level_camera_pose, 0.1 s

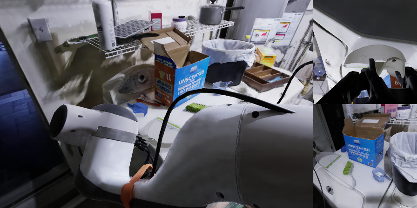R -47 477 427, 44 74 51, -78 3 63, 34. Camera 570, 1 58 81, 100 -1 0
R488619357544574551422503563034

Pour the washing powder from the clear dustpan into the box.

R484621355541577549423501563000
